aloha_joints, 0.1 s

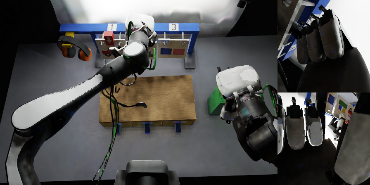R joints 15 -29 21 -51 -64 -22, 341 -212 240, 1 37 -93, -100 7 1, 48, tips 39 111 70, 42 38 76, 26 76 4, 40 74 -8, 53 73 -26. L joints 4 -97 89 69 50 -5, 586 22 175, 6 -46 -89, 100 1 7, 4, tips 37 -88 67, 36 -57 68, 20 -73 12, 33 -72 -2, 47 -71 -16. Camera 145 -4 862, 35 6 -93, -1 -100 -7
[0.075, -1.695, 1.551, 1.210, 0.865, -0.086, 0.05, 0.037, -0.088, 0.067, 0.036, -0.057, 0.068, 0.020, -0.073, 0.012, 0.033, -0.072, -0.002, 0.047, -0.071, -0.016, 0.259, -0.512, 0.362, -0.884, -1.117, -0.381, 0.50, 0.039, 0.111, 0.070, 0.042, 0.038, 0.076, 0.026, 0.076, 0.004, 0.040, 0.074, -0.008, 0.053, 0.073, -0.026]

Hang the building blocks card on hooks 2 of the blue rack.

[0.070, -1.719, 1.605, 1.190, 0.839, -0.063, 0.00, 0.037, -0.088, 0.067, 0.036, -0.057, 0.069, 0.020, -0.073, 0.012, 0.033, -0.072, -0.002, 0.047, -0.071, -0.016, 0.259, -0.512, 0.362, -0.884, -1.117, -0.381, 0.55, 0.039, 0.110, 0.070, 0.042, 0.038, 0.076, 0.026, 0.076, 0.004, 0.040, 0.074, -0.008, 0.053, 0.073, -0.026]
